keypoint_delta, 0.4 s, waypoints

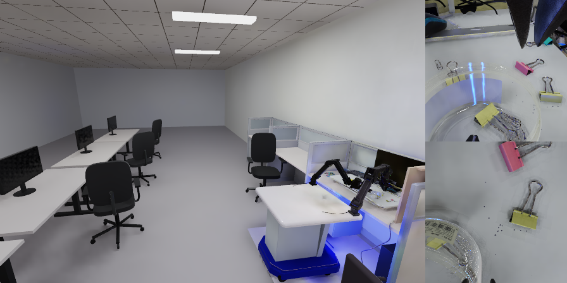R 1708 961 1825, 16 99 -3, 9 -5 -99, 12. L 1621 987 1873, 97 22 -9, -8 -4 -100, 0. Camera 1122, 0 24 97, 100 0 0

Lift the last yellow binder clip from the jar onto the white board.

R472503519519496496522497521 L498512501497510498498508498
